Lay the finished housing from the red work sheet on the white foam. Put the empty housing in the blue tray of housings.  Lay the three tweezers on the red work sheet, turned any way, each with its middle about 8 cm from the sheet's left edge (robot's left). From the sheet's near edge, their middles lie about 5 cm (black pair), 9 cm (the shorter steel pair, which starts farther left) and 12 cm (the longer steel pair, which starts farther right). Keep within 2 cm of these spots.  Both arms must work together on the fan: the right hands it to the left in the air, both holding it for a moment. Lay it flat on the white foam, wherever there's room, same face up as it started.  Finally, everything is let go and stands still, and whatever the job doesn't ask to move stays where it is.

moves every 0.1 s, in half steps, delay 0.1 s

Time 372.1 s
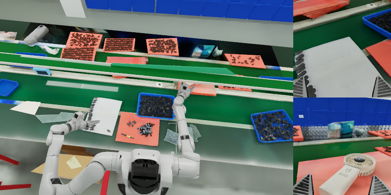C562 R605838471544539581589493455106e562793318 L404820381541569559582500443119e383748247

R504524528
R508522530503496500500
R505516534
R509510531
R508502533
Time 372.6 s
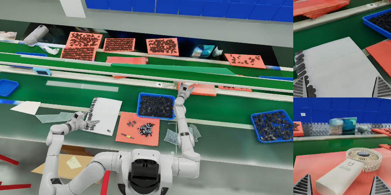C562 R607846476542538582590493457108e561789324 L404820381541569559582500443119e383748247

R506496526
R502490521
R499490514502498501460
R497490510502498501460
R500492507502498501460
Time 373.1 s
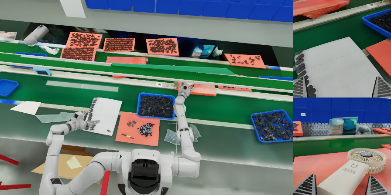C562 R608847479542538582590493457079e560784330 L404820381541569559582500443119e383748247

R501492506502498501460
R501492506503500500460
R500494503500500500460
R499492504500500500460
R500494503500500500460
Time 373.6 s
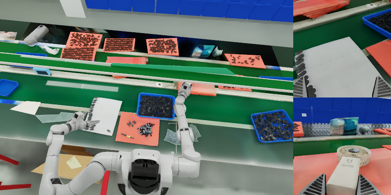C562 R608847480541538583591493458056e560784330 L404820381541569559582500443119e383748247

R501488498
R501476498
R502476494
R503480490
R504490491
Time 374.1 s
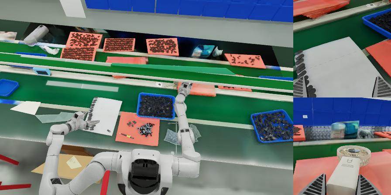C562 R607841481541538583591493459056e561786328 L404820381541569559582500443119e383748247

R505502494
R506506495
R505506496
R505506496
R505504496
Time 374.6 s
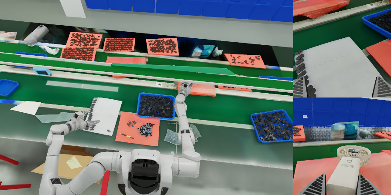C562 R607840480541538583591493459056e562787327 L404820381541569559582500443119e383748247

R504502498
hold
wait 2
R501496488
R501490478
R498484454
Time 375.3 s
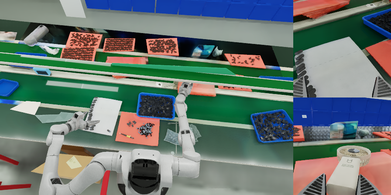C562 R608840479541538583590493458056e563788324 L404820381541569559582500443119e383748247

R498482434
R497488436
R495490435
R493486431
R493486424
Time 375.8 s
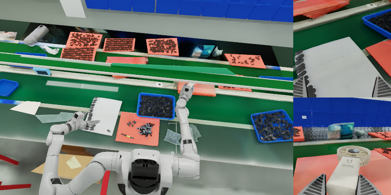C562 R607834465541538583590494458056e567797310 L404820381541569559582500443119e383748247

R494494446
R493494448
R491486437
R490484426500498500490
R492494450
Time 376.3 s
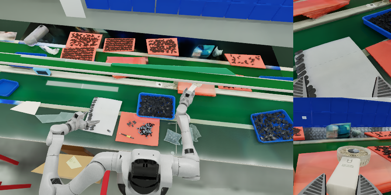C562 R606830450541538583590494458056e569802295 L404820381541569559582500443119e383748247

R478498455501492498490e503510445
R461494447503486500490e508510431
R457496444500484500490
R448502452500480500490
R437502461502474501490
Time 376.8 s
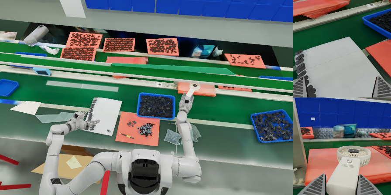C562 R599828437534537587594494466056e572804280 L404820381541569559582500443119e383748247

R431502462503472500490
R459498475503482500490
R456500476502482501490
R441496472503476502490
R431498465504472501490
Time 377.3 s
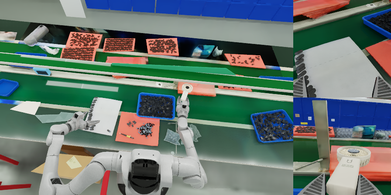C562 R585829430516536592599495485056e578803268 L404820381541569559582500443119e383748247

R458498477503482500490
R456498476502484501490e511492471
R441494472503478502490e515490466
R430496464504472501490
R459496478503482500490
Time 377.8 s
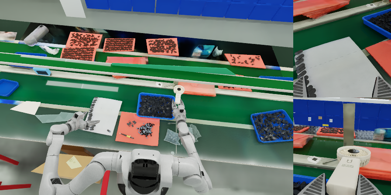C562 R571829423498534594600497504056e584800259 L404820381541569559582500443119e383748247

R458498477503482500490
R441494472504476501490
R430496464503472502490
R458496477502482501490
R458496477503484500490 L504498501500502500500
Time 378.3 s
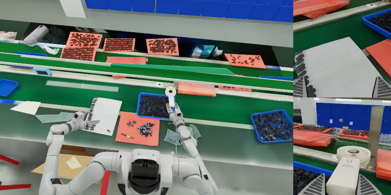C562 R559829416480533592598497522056e589797253 L404820381541569559582500443119e383748247

R439494471503478502490 L510498500500506500500
R425496463503472502490 L513498502500506500500
R452498475502480501490 L508500503
R452502475502480501490 L516498502500508500500
R439502468502476501490e508494496 L526494504503514500500
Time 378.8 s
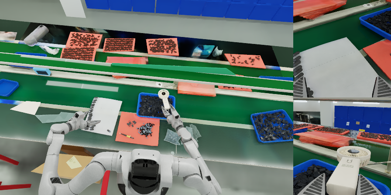C562 R547828410465531588593497538056e593794251 L406820381543569558580499441119e382747248

R427500462502472501490e508494496 L530494507503518500500
R453502473502482501490 L516496505503512500500
R454502474502482501490 L521494505503512500500
R439502465500476503490 L533494506501518498500
R427498462503472502490 L539492508503522500500
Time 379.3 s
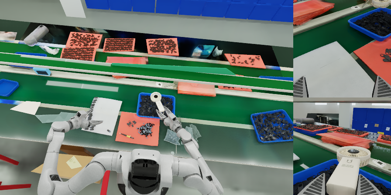C562 R534829403449530580584498554056e596793251 L413819381551568553573499431119e380747252

R455494480503482502490 L523492506503514500500
R455494480502482501490 L524494505503514500500
R439496471502476501490 L533494506503518500500
R427494464503472502490 L539492508503522500500
R457494481503482502490 L524494508503514500500e490478527
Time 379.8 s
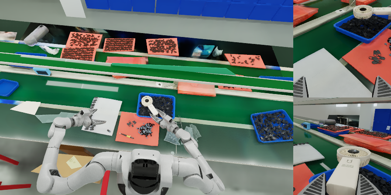C562 R520829395434529569572500569056e598792254 L421817382560566545561499421119e378745259

R457494481503482502490 L524492508503514500500e489474529
R441496469503476502490 L533494502501518498500
R430494464503472502490 L542494503500522497500
R458492482503482502490 L527490507502514497500
R458492482503482502490 L526488509504514498500
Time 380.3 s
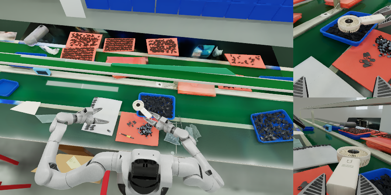C562 R507829388422526556559501581056e599793259 L428816383566565537549499413119e376741268

R441496469503476502490 L535490506502518497500e494474543
R430494467503472502490 L541488508502520497500e494468553
R457492484503482502490 L525496503500514500500
R462490487503484502490 L520496502500512500500
R456494478502482501490 L522492504501512498500
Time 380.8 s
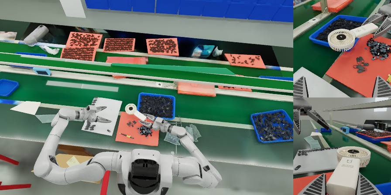C562 R495829382413525542544501590055e597795265 L435815384571564529538499407119e375737276

R456492478502484501490 L521490505502510497500
R466494485502486501490e482512519 L518492506502508497500
R471500486502488501490e481512516 L515494503501508498500
R477498491502492501490 L510492503501506498500
R480498490502492501490 L509492504
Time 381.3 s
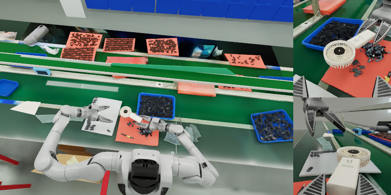C562 R487829378409524533534501594055e595797270 L439814384574563523531499405119e375735282

R481496492502492501490 L508494503501504498500
R483496493502494501490 L508496503
R486496492 L508496503
R484498491502494501490 L509496501501504498500
R483496490502492501490 L509496501
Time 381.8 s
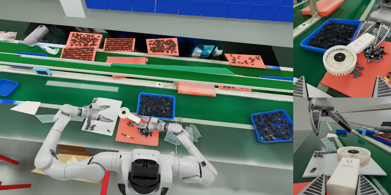C562 R485829377407523529530501595055e594798272 L441814384575562522528499404119e375734284

R486496492502494501490 L505494504
R491496496 L503494502
R494498495 L503496500
R494498495 L503496500
R494498495 L503496500
R494498495
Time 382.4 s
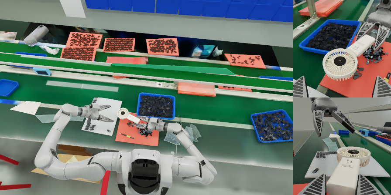C562 R483829376407523527528501596055e593798273 L441814384576562521527500404119e375734285

R497498498
hold
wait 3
L508508503
L515514506
L532530511498500499500
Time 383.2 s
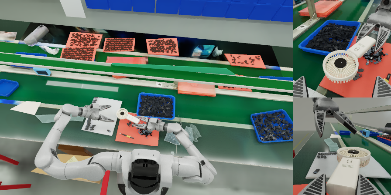C562 R482828376406523527527501596055e593798273 L443814384576562521527499404119e375734285

L544538514
L528524513e503518520
L522516514501500498500e503528510
L524518518
L523516519
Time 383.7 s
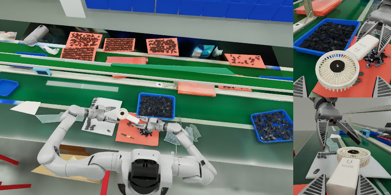C562 R482828376406523527527501596055e593798273 L451822386577561520527497404119e376737290

L521510515e503530507
L511506508e502540494
L509504511
L509508509
L507512507
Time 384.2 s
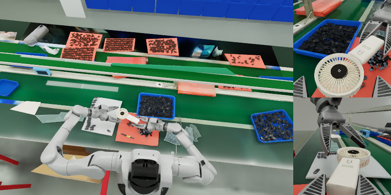C562 R482828376406523527527501596055e593798273 L455825388578560520527497404119e377742291

L505512506e504530498
L504512505e504534495
L506506505
L505508504
L503512502
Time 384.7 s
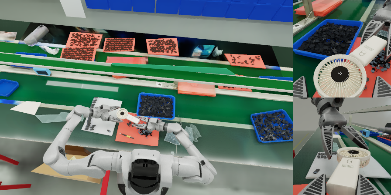C562 R482828376406523527527501596055e593798273 L457826389578560520527498404119e377746291

L500510503499500502460
L498506503499500502460
L493506503499500502460
L496506499499500502460
L496504499499500502460
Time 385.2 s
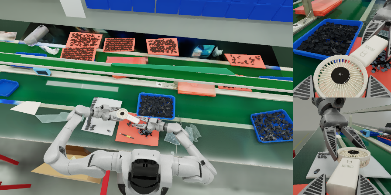C562 R482828375406523526527501596055e593798273 L458827389578560520527497404095e377747292

L496504499499500502460
L497504500e501508496
L497504500e502508494
L497504500
hold
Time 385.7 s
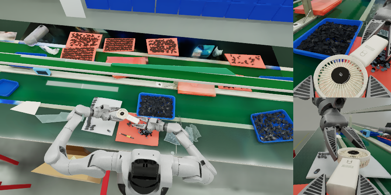C562 R482829375406523526527501596055e593798273 L458827389578560520527497404094e378748292

hold
hold
R502498501500500500527
R502498501500500500527
R502500501500500500525
R502500501500500500505 L503496500
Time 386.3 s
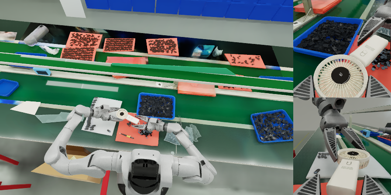C562 R482828375406523526527501596078e593798273 L457828389577561520527497404094e378748292

L503496500
L503496500
L503498500
R527494493 L503498500
R552488486
R562490473 L494500498501494498490
R559494469 L484502498501488498490
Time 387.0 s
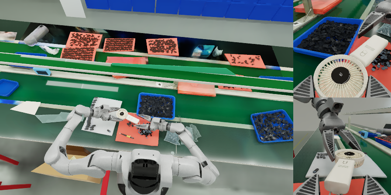C562 R489826375406522527528500596080e596796272 L457827389577560521528497404094e378748290

R551502478498498496460 L465514490499476502490
R539510487497496493460 L451520486497466500490
R549514494495494489462 L452532475494466501490
R566516501494492488488 L452534475494470501490
R567518506495494486495 L457526481497474500490
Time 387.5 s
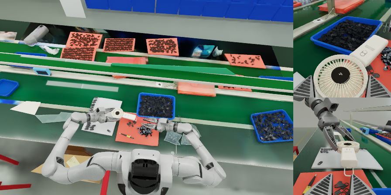C562 R502825373407527524525500597027e604791270 L447828390570560539549499413094e377750276

R567518509497494488500 L458520487499474502490
R573518506495494486500 L457518488499474502490
R577514509496494485500 L457518488499474502490
R548510505497496490500 L471516492499482502490
R550512506497496490500 L471514492499482502490
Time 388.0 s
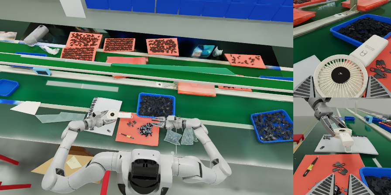C562 R519828375409537519520500598024e611786275 L437831388560560553567499425094e380753261

R563514506497494488500 L459512495499476502490
R576512511498494486500 L454514492499474502490
R549508508499496492500 L471510492499484502490
R549508508499496492500 L473508493499482502490
R561512505498494489500e528466523 L464508496499476502490e523518462
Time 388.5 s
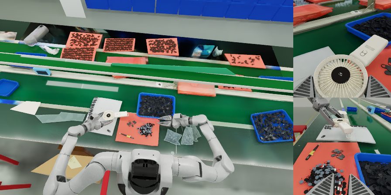C562 R532831377412545514516501599024e614782280 L429833387549561562578499438094e383755252

R574516507499494484500e533458526 L459512492498474499490
R554508507501496488500 L469508495500482500490
R550508506500496490500 L468508497500482503490
R560516502497494488500 L462508495499478502490
R576516508498492486500e517472532 L454510492499474502490
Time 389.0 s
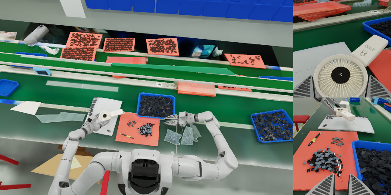C562 R547833378416553510512500599024e619776284 L421835386537561570589499453094e388758245

R548510505499496492500e518472523 L472508494499482502490
R554500514501496491500 L476512495500484500490
R564510507499494487500 L474516496500482500490
R575514510499494484500 L467518494500480500490
R545510506499496492500 L481510496500488500490
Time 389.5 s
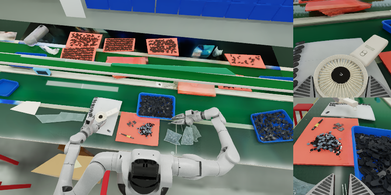C562 R562836380421561506508501600024e621771291 L413838385524562575595500469094e392761239

R550506509501496491500 L490520500500494500490
R564508507501494488500 L494532501500494500490
R582502517501494486500 L486536502500494503490
R557490524504496491500 L489520505
R559480535507496490500 L492516504
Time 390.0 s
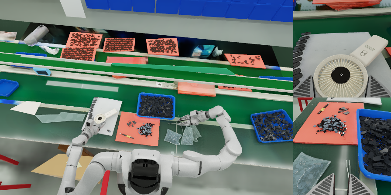C562 R575840379426567501503503600024e624763297 L411844384520562576597499475094e395764238

R564500514501494488500 L495522504
R572488530505496486500 L495526504
R557476541510496490500 L496516505
R541488525506496492500 L496508505
R523490516504496495500 L498504503502500501526
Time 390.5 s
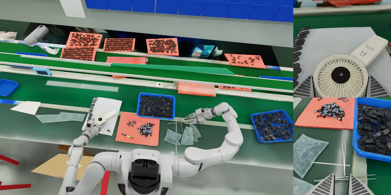C562 R590841382432574499500502600024e625754305 L410849384519562576597500475094e395765239

R505492511 L496504502500500500526
R498496506 L497504500499500502525
L499500502500500503506
R499504494
R497504493
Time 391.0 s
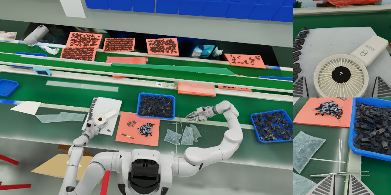C562 R591840384433575499499500600024e625752308 L410849385519562576597500476118e395766239

R499504494
R500502497 L496492495
L497482490
L495464479
L498454469
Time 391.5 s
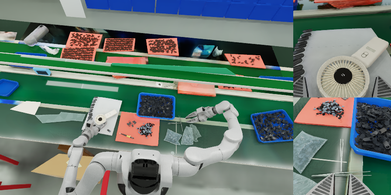C562 R591840384433575499499501600024e625752308 L409846384518561577597501476118e395764238

L497448460
L496446458
Re503486502 L499466467
Re503484502 L499472470
R501490516 L498470472
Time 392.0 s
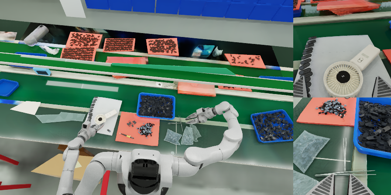C562 R591841382433574498498502600024e625751308 L407834377518561577597502476118e397756230

L498470472
R502506494 L500478476
R501504496 L500482480
L501490486
L501492488
